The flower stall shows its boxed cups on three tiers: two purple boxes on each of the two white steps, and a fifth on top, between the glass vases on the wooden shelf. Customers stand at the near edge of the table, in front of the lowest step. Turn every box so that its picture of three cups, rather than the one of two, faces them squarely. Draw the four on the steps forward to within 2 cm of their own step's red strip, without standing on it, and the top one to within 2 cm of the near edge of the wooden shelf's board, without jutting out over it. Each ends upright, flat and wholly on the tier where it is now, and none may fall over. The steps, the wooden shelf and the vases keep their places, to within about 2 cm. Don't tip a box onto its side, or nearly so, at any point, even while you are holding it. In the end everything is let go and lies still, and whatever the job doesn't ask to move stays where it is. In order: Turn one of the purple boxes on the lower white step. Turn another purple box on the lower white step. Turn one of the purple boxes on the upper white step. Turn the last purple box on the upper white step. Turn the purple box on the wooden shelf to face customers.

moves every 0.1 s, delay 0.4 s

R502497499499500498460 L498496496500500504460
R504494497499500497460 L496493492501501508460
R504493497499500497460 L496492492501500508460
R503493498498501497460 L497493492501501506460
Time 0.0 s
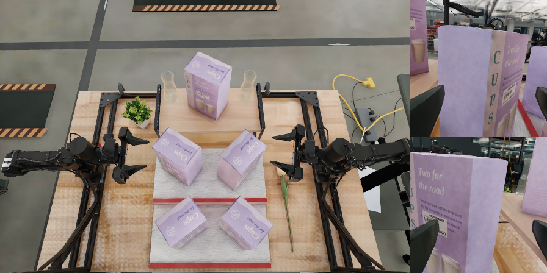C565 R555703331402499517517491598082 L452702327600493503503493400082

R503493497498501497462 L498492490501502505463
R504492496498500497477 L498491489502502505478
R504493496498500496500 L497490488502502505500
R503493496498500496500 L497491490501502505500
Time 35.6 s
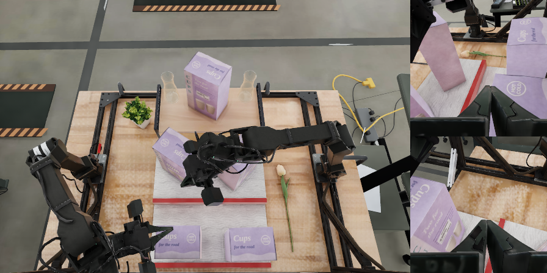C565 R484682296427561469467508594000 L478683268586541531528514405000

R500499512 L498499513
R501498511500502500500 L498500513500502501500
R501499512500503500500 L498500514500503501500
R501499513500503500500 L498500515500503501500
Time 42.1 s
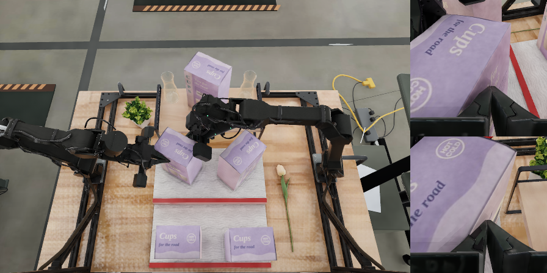C565 R484695338427568499504505600000 L471696319588548499492513401000

R506496483501501499500 L494496506498502499500
R505497482502501499500 L494497507498502500500
R504496482502502499500 L494497508499502500500
R504496482502502499500 L495496508499502500500
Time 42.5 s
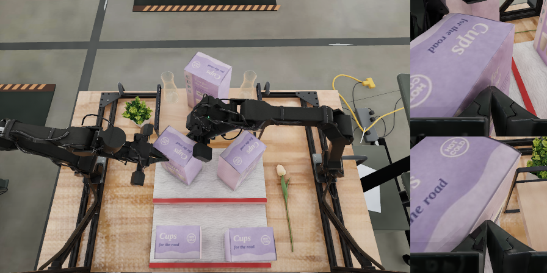C565 R485694336427568503507503600000 L470695319588547495489511401000

R503496482502501499500 L497496508499502501500
R502496482502500499500 L498495508498501501500
R500496483502501500500 L499495508498501500500
R499496483502502500500 L500495508499502500500
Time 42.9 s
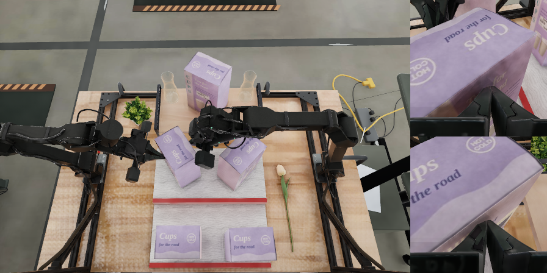C565 R488694331430571509511499599000 L467695321587549490485508402000

R497497485502502501500 L502496506499502500500
R495496487503502501500 L503496505499502500500
R494496488503502502500 L504496503499503500500
R494496488503503502500 L505495503499504499500
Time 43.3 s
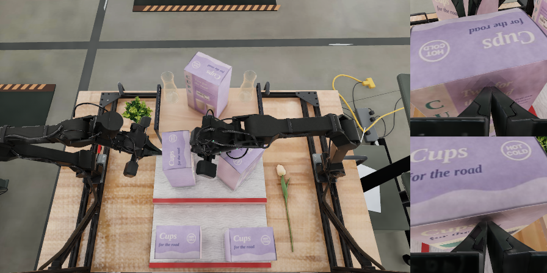C565 R489693324432572512512495599000 L466694324586550488483505402000

R493496489502504503500 L506496502499505498500
R492495491502505504500 L506496501498505498500
R492496492502505505500 L507495500498505498500
R492496493502505505500 L507495499499505498500
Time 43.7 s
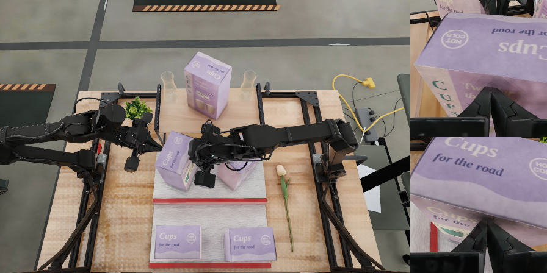C565 R488693317432571515513492599000 L467694327585551486481504402000

R495497498502504503500 L504496498499504498500
R495497499502505504500 L504496497499505499500
R494497499502506505500 L505496496499506499500
R495497498501505504500 L505496496499505498500
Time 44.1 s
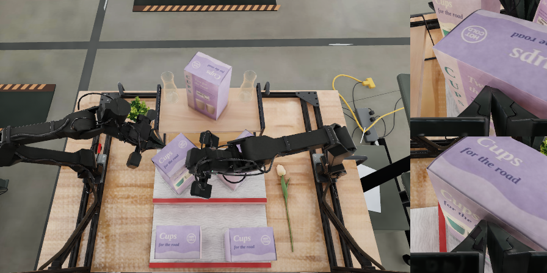C565 R485692312429568519517491598000 L470693328585550481476502403000

R495498499501505504500 L504497495498505498500
R495497500501506504500 L504497496498505498500
R495497500501506504500 L504497495499505499500
R496497502501505504500 L504496495499504499500
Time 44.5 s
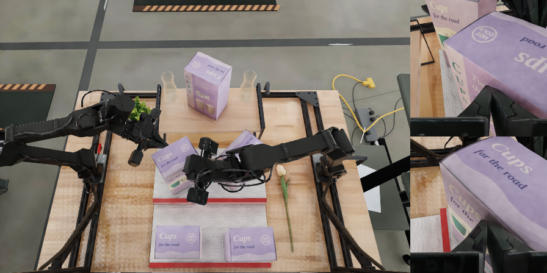C565 R484692309427564524522489597000 L471693328584549476471502404000

R496497501501505504500 L503497495499504499500
R496497502500505504500 L503497495499505499500
R496497502500505503500 L503497495499505499500
R496497502500505503500 L503497495499505499500
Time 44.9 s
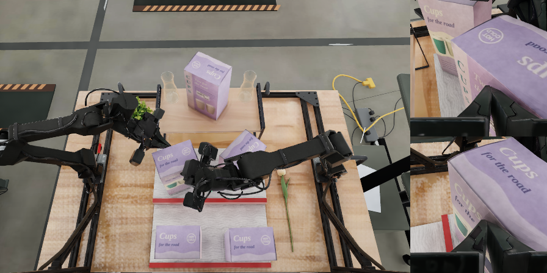C565 R482692307425560528527490596000 L473692328583548472467501405000

R496497502500505504500 L503497495499504499500
R498498503500504503500 L502497496499503499500
R498498504501505503500 L502497495499504499500
R497497503500505503500 L502498495498505499500
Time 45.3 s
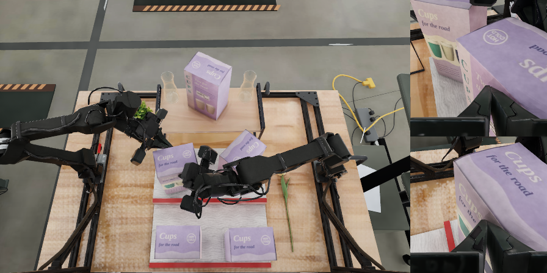C565 R481692305425558531532491594000 L474692327582547467463499407000

R496497501500506504500 L503497494499505499500
R496497502500506504500 L503496494499505499500
R498497503500505503500 L502496495499504499500
R498497503500504503500 L501497495499504499500
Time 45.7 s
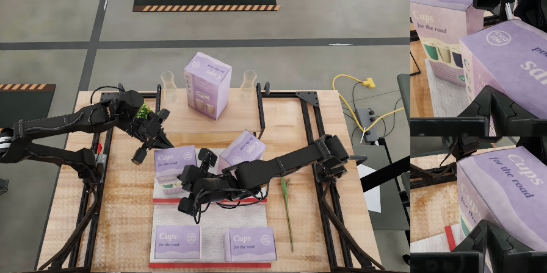C565 R479692304424555535537492593000 L475692326581546464460498408000

R498497503500505503500 L501498495499504500500
R498498504500504502500 L501498495499503500500
R499498505 L500498496
R500498506 L500498497
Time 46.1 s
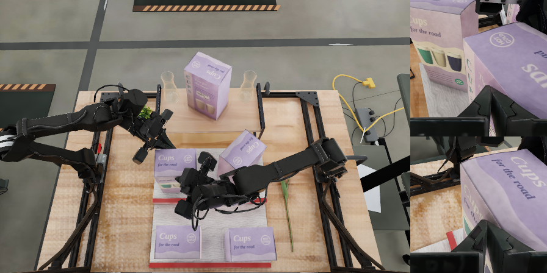C565 R478691303424552538541494591000 L477692325580546460456498410000

R500498506 L500498497
R500498506 L499497497
R499499506 L499498497
R499498506 L500497497
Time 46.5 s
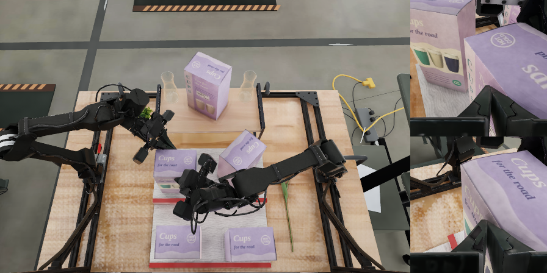C565 R478691302424551540543495590000 L477692325579546459455497411000

R500498505 L500498496
R500497505 L499497497
R500498506 L499497497
R500498506 L499498497
R500498506 L500498497
R499497506 L500498497
R499498503 L500498494
R499497500 L500498492
R499498499 L501499491
R498498501 L501499492
R498500503 L500501494
R499502505 L499503496
R499504506 L498504497
R498504506501501502500 L498504497
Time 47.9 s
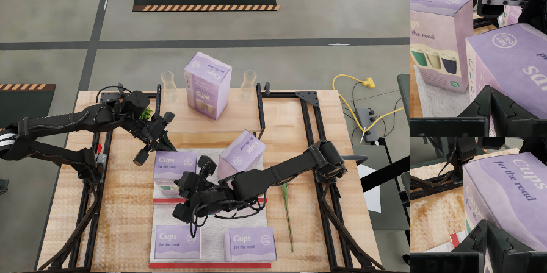C565 R478692300424551539543495590000 L478692323579546459455497411000

R495502505 L495502497
R492503503 L491501498
R494501499 L493501503
R498501495 L497500508
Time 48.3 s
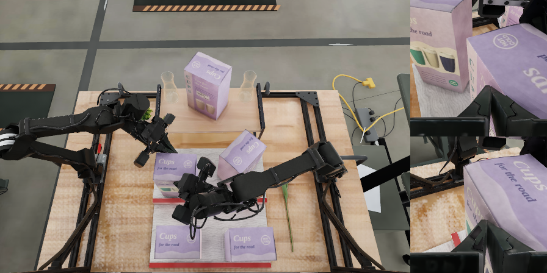C565 R477693300423550539543496590000 L477693323579546459455498411000

R500498492 L499497509
R500493491 L500492510
R500489493 L500489507
R500487496500499501500 L500486504
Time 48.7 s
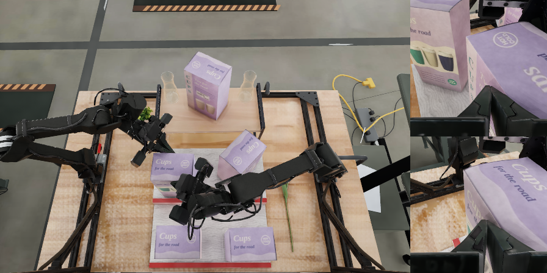C565 R475693299423549541545495589000 L475694323578545457453497412000

R500488498 L500488501
R500488500 L500488501
R500486500 L500486501
R500486500 L500484500
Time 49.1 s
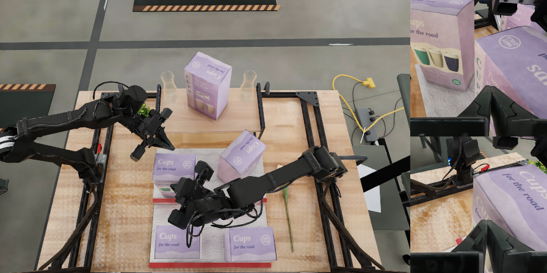C565 R475689297423548542545495589000 L475690326578545457453497412000

R500491499 L500489500
R505494500500498500500 L504494501500499500500
R510497501500496499500 L509498503501497501500
R514497502500495499500 L511498503501496501500
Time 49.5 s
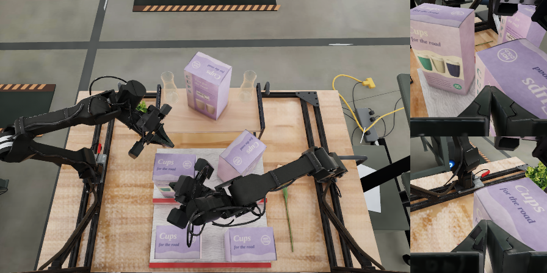C565 R475684297423548541545495589000 L475684326578545457453497412000

R514496502500495499500 L510497504501496501500
R513497503500496499500 L510497503501496501500
R513498503500496499500 L510498503501496502500
R514497503500495499500 L510497503501496501500
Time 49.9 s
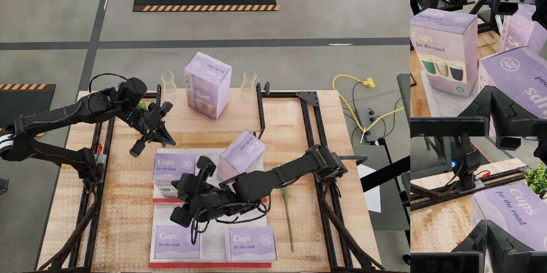C565 R478682297421549538541495591000 L478683327579546460456497410000

R514497502500495499500 L510498503501497501500
R513498503500496499500 L510498503500496501500
R514499503500496499500 L510498503501496501500
R514499504500495499500 L510497503501496501500
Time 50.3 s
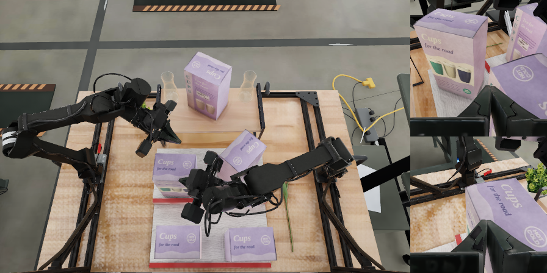C565 R484680299420550533535495593000 L482682328580548464460498408000

R514498503500495500500 L509498503501497501500
R513499503500496500500 L509499502500497501500
R514499503500496500500 L510499503500496501500
R514499504501495499500 L510499503501496501500
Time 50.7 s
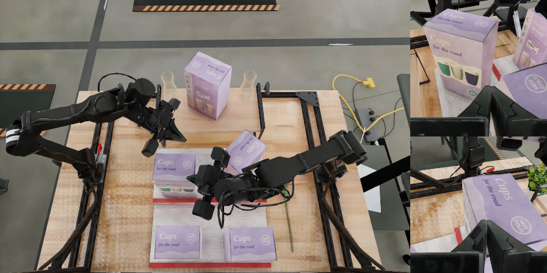C565 R490679300419551528530495595000 L486681330581549469465499406000

R513499503501495499500 L509498503501496501500
R513499503500496500500 L509498502500496501500
R514501503500496500500 L509498502500496501500
R515500504500496500500 L509499502501496501500
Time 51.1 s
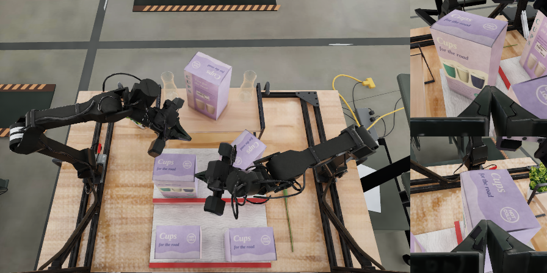C565 R495678302417551523524494597000 L489681331582551473470498405000

R514500504500495500500 L509499502501497501500
R514500503500495500500 L509499502500497501500
R513501503501496500500 L510499503500496501500
R514501503501496500500 L509499503501496501500
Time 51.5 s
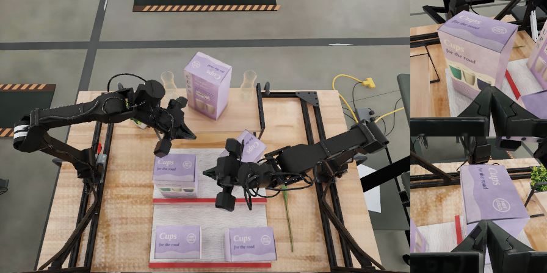C565 R501678303416551519518494598000 L493681332582552478475499403000

R514500503500496500500 L509500502501496501500
R514500503500496501500 L509500501500496500500
R514501503500496501500 L509500501500496501500
R514502504500495501500 L509499502500497501500
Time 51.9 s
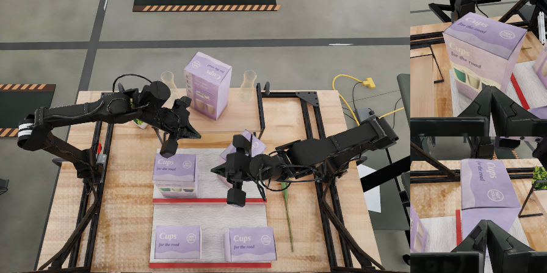C565 R506678305415550514513494599000 L497681332582554483480499402000

R514502503500495500500 L509499502500497501500
R514502503501496500500 L508500502500496500500
R514501503501496500500 L509500502501496500500
R514502504500496500500 L509500501500496501500
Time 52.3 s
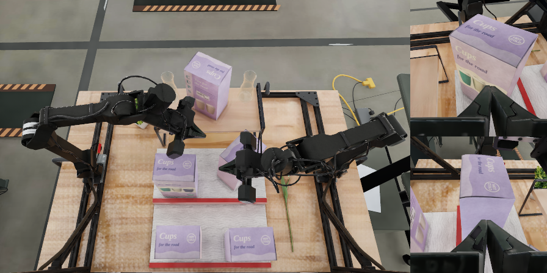C565 R512678307414549509507494600000 L500681333583555487485500401000

R513502503500496501500 L508499502500496501500
R514503502500496501500 L508499502500496501500
R514503503501496501500 L509501501500497501500
R514503504501496501500 L509501502500496501500
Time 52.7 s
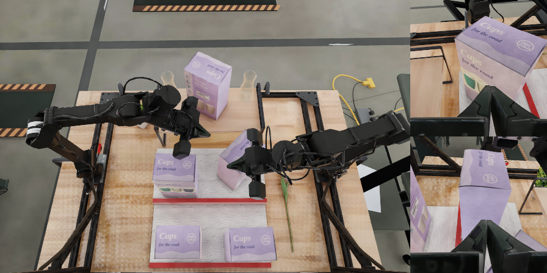C565 R518678308413549504501494600000 L504681334583555492490500401000

R514503503500496501500 L508500501500497501500
R514503502500496501500 L508500501500497500500
R514503503500496501500 L509501501501496501500
R513503503500496501500 L509502501501496501500
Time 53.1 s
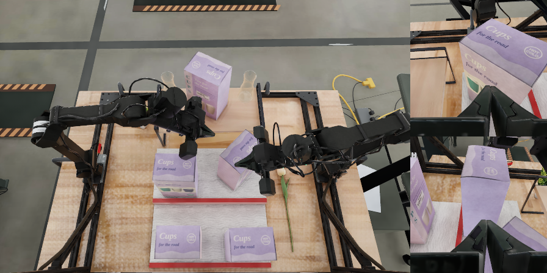C565 R523679309412547499496494600000 L507681334582557495494500400000

R512503503500496501500 L508500502500496500500
R508502501 L505501501
R507503501500498500500 L505500501500498500500
R508504501500498500500 L505501501500498501500
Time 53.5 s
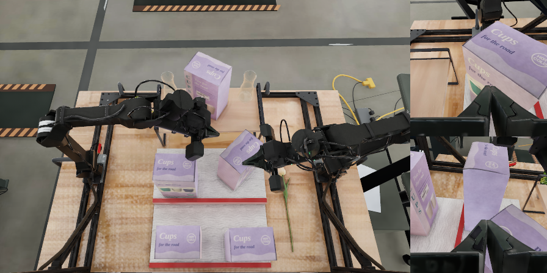C565 R529680311411546495491494599000 L510682334582558501500501400000

R509505503501498501500 L506501501500498500500
R508503502500498501500 L505501500500498500500
R507502501500498501500 L505501500500498500500
R507503501500498500500 L505501501500498501500
